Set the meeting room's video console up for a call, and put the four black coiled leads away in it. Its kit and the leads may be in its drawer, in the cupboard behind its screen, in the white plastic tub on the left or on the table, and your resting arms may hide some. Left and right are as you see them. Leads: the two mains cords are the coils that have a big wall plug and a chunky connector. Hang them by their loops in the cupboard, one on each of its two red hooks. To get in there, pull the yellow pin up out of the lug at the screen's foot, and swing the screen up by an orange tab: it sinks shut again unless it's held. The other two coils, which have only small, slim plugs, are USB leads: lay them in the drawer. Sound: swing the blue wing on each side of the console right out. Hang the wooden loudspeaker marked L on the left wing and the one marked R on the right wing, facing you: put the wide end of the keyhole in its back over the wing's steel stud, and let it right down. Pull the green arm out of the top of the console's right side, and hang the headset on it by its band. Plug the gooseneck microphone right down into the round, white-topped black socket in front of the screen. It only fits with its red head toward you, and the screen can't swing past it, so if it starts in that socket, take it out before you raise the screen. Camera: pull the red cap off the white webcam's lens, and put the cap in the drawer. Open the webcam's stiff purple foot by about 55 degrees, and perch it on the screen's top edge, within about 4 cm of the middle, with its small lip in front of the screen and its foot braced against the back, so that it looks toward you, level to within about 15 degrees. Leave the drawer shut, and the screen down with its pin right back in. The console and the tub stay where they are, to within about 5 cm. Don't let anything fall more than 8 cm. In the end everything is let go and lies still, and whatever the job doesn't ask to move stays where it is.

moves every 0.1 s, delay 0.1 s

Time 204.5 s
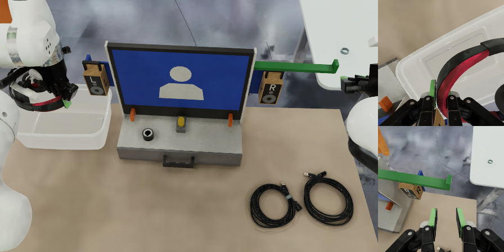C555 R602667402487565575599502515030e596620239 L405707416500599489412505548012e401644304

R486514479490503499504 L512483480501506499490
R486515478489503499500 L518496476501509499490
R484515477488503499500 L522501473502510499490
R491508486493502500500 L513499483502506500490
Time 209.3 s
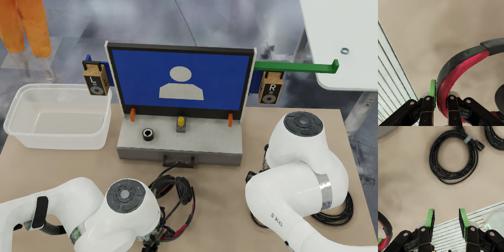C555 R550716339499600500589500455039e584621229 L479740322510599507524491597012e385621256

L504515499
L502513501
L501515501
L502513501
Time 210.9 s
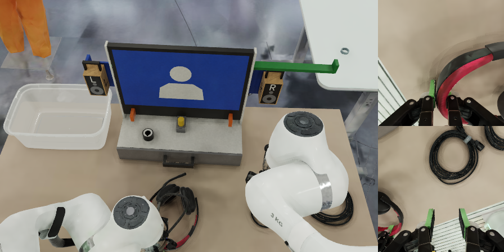C555 R550716339499600500589500455039e584621229 L480753321510599507526490596013e394622260

L501501500500501500516
L500501499500501500508
hold
hold
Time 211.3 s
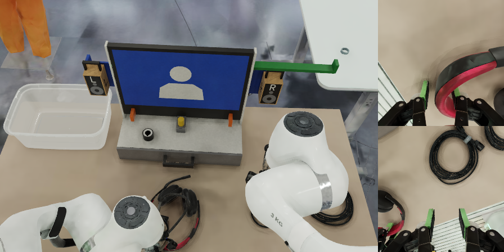C555 R550716339499600500589500455039e584621229 L480754321510599507526490596037e394622261

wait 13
R487506498 L500490500
R473511495 L500481500
R469514495 L499477500
R471513496 L498478500
R471512497 L499480500
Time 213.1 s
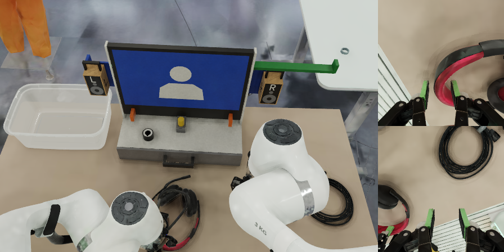C555 R540720338500600500589500455039e583621231 L480747321511599507526490596037e390621259

R470511496 L499480499
R471511496 L494479504501499501500
R471512496 L490479508502498501500
R471512496 L489480509
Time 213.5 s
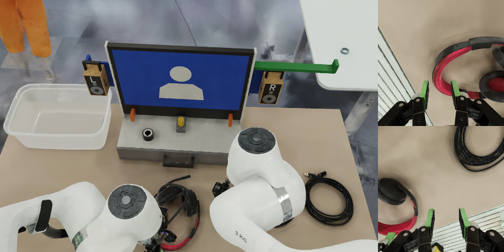C555 R530724336499600500589500455039e581620235 L480740322511599508526490596037e386621256

R471512497 L484484513504498501500
R472511498500501499500 L478489521506497501500
R470511496 L474490524506497501500
R470512496 L475489522505497500500
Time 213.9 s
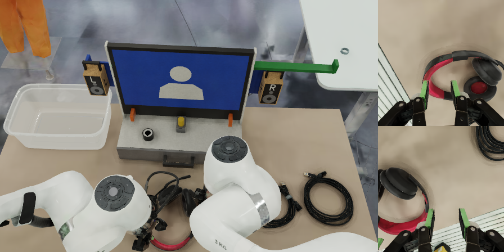C555 R516730334500600500589500455039e578620242 L473733330510598515522483596037e380621253

R472512497 L476489522506497500500
R472512497 L475490522506497500500
R483507499 L475490522506497501494
R496501501 L475489523506497501494
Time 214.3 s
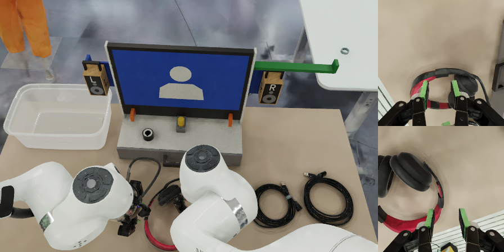C555 R505735332500600500589500455039e575621248 L463729340509597523518476595036e375621250

R502498502 L477489523506497501500
L476490522506497500500
L475489523506497500500
L476489522506497500500
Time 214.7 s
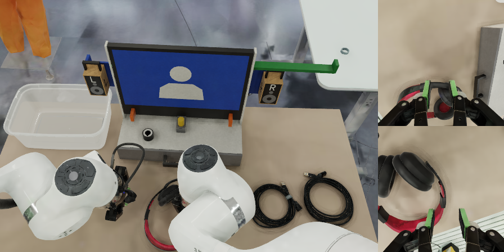C555 R504735333500600500589500455039e575621249 L453724350507595532514468594031e372621248

L476489522505497501500
L477490522505497501500
L478490522505497500500
L486493513504498500500
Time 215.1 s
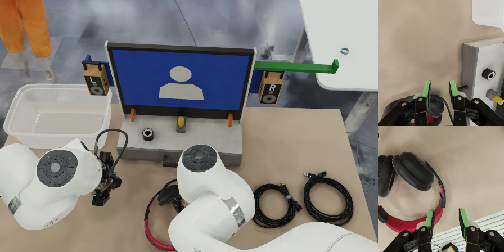C555 R505734333500600500589500455039e575621249 L444720360505592539510461591031e371621246

L489495509503499500500
L489495509503499500500
L487494511503498500500e503500496
L490496508e504500496
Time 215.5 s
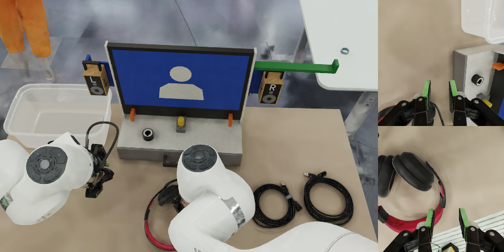C555 R504734333500600500589500455039e575621249 L440718364505590543508457590031e370621246

L494497506502499501500
L495498506
L494497506
L494497505501499500500
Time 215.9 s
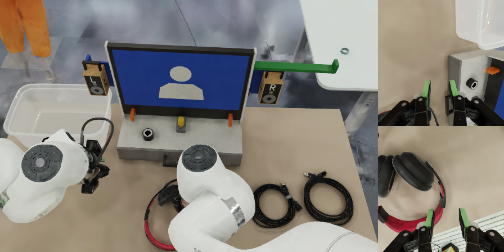C555 R504734333500600500589500455039e575621249 L436716367504589545507455589031e372621245

L494497505
L495498505502499500500
L497499503
hold
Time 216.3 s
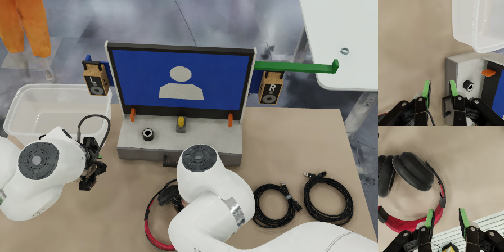C555 R504734333500600500589500455039e575621249 L434715369503588547506453588031e372621245

hold
hold
hold
R494514496
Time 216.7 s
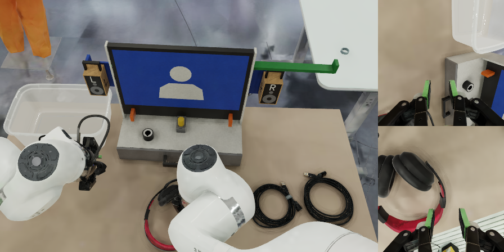C555 R504734333500600500589500455039e574621250 L434716369503588547506453588031e372621244

R490525493500502500500
R489526494
R496519499
R500514500
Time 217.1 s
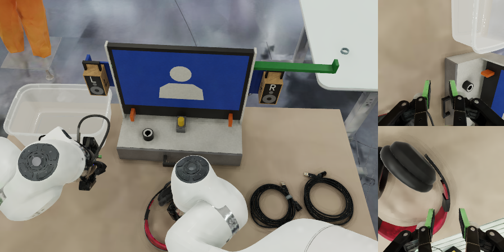C555 R501743331500600499588499453039e573622254 L434715369503588547506453588031e372621244

R500516500
R499514500
R499510500
R500507500
